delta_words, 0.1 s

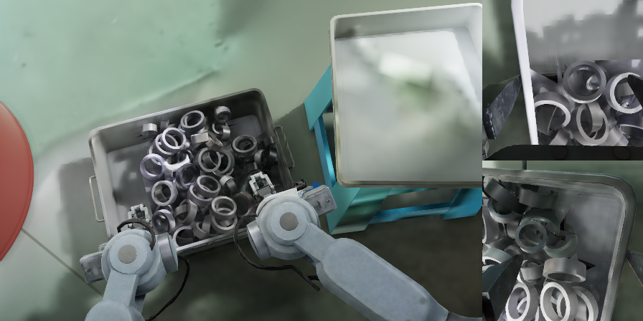R 50 1077 322, -8 91 40, 39 39 -83, 92. L -180 1081 254, -8 93 35, -28 -36 89, 92. Camera 1195, 0 93 36, 100 0 0

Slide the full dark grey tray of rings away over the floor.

R right 1 down 4 near 7 tipnear 1 close 3 L right 2 down 1 near 5 tipaway 0 close 3
